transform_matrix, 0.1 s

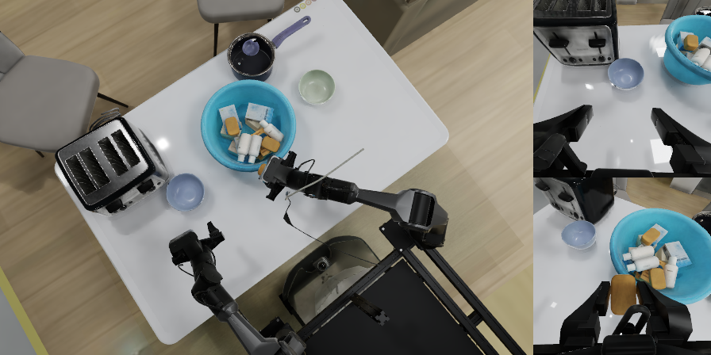R 458 18 175, 60 28 -75, 45 -89 2, 38. L 438 307 168, 65 -11 -75, -17 -98 0, 87. Camera 299 137 1258, 13 -10 -99, -61 -80 0
right matrix: 0.663 0.448 0.600 0.458 0.348 -0.894 0.283 0.018 0.663 0.021 -0.749 0.175; gripper: 0.038
left matrix: 0.740 -0.174 0.650 0.438 -0.131 -0.985 -0.114 0.307 0.660 -0.001 -0.752 0.168; gripper: 0.087

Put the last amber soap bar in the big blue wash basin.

right matrix: 0.639 0.415 0.648 0.488 0.308 -0.909 0.280 0.003 0.705 0.021 -0.709 0.184; gripper: 0.031
left matrix: 0.740 -0.175 0.649 0.438 -0.132 -0.985 -0.115 0.307 0.660 -0.001 -0.752 0.168; gripper: 0.088
